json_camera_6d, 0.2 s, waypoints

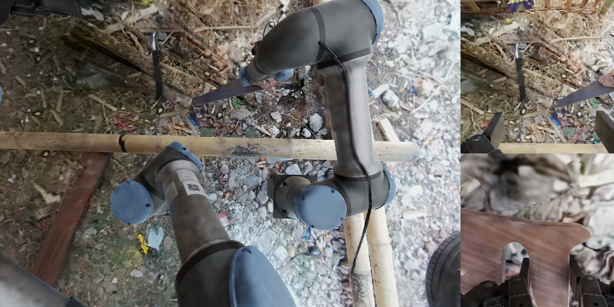R 192 -443 1111, 2 8 100, 76 -65 4, 38. L -314 -255 358, 3 -42 90, 100 2 -2, 87. Camera 1128, -2 -8 -100
{"right": {"position": [0.192, -0.443, 1.111], "rotation": [-0.646, -0.760, 0.072, 0.763, -0.645, 0.039], "gripper": 0.038}, "left": {"position": [-0.314, -0.255, 0.358], "rotation": [0.009, -0.905, -0.425, 1.000, 0.021, -0.023], "gripper": 0.087}}

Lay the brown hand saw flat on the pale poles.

{"right": {"position": [0.230, -0.492, 1.099], "rotation": [-0.591, -0.804, 0.068, 0.807, -0.589, 0.042], "gripper": 0.000}, "left": {"position": [-0.314, -0.255, 0.358], "rotation": [0.009, -0.905, -0.425, 1.000, 0.021, -0.023], "gripper": 0.087}}
